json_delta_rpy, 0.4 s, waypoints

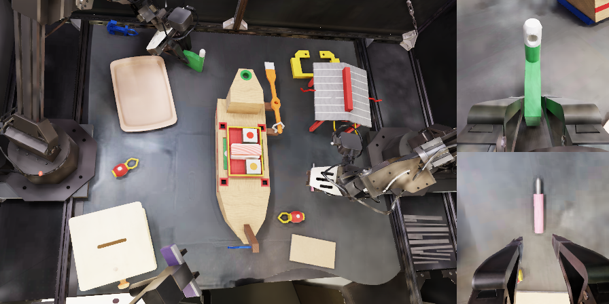R -71 -196 66, 24 -1 -97, -13 -99 -2, 33. L 303 139 27, -39 -66 -65, -86 52 -1, 14. Camera -255 197 861, 31 -18 -93, -4 -98 18

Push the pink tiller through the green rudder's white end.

{"right": {"position": {"x": 11.0, "y": -8.2, "z": -41.0}, "rotation": {"roll": -1.9, "pitch": -1.3, "yaw": -0.8}, "grip": 0.65}, "left": {"position": {"x": -0.8, "y": 2.0, "z": -1.7}, "rotation": {"roll": 0.5, "pitch": 0.4, "yaw": 0.3}, "grip": 0.00}}
